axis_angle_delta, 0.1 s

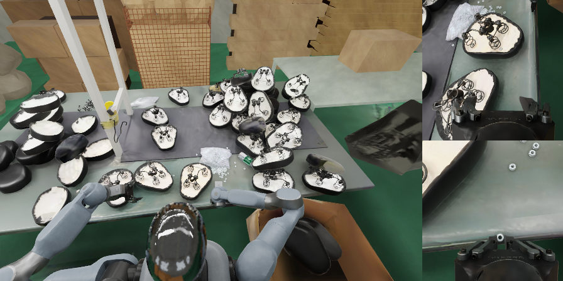R 479 -143 11, 31 0 -95, -1 -100 0, 12. L 454 294 235, 49 -40 -77, -87 -19 -46, 76. Camera -128 -61 1224, 70 -4 -71, -3 -100 2

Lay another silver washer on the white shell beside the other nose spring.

right position: 0.0 0.2 0.3; rotation: 0.17 -0.45 0.88 0.4; gripper: 0.0
left position: 0.0 0.0 0.0; rotation: 0.51 -0.25 -0.82 0.1; gripper: 7.5
